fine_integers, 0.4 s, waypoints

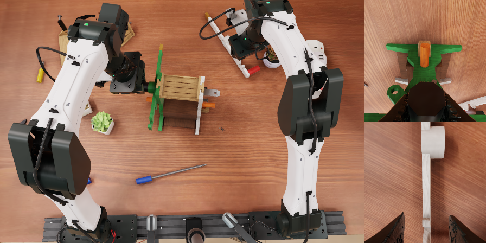R 497 -157 62, 17 15 -97, 44 -90 -6, 38. L 353 125 152, -1 -32 -95, 99 -13 3, 24. Camera 27 19 880, 30 0 -95, -3 -100 -1
49655,-15714,6173,-29450,-6729,-3011,3761,35348,12456,15161,21801,18991,-3214,2382

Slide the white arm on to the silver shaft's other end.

49967,-15461,5594,-29489,-6723,-3106,3720,35347,12459,15156,21778,19019,-3241,0
